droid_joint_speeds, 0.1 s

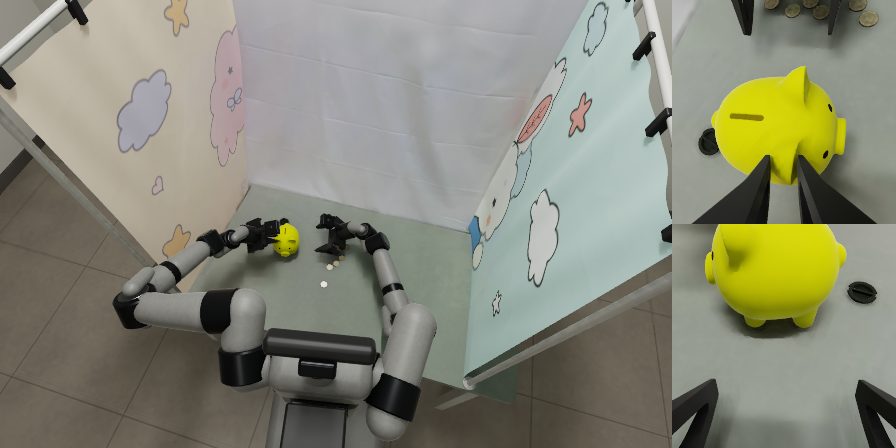R joints -9 5 -18 -83 -22 4 -76, 494 66 49, -3 85 -53, 100 5 2, 88. L joints -31 74 -49 -105 20 -2 -36, 452 209 104, 32 -60 -73, -95 -21 -24, 17. Camera -147 -32 1242, 51 3 -86, 8 -100 1

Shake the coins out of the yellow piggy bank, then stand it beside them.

[-0.08, 0.10, 0.01, -0.11, 0.00, 0.14, -0.11, 0.00, 0.02, -0.01, 0.00, 0.01, -0.01, -0.01, 0.01, 0.99]
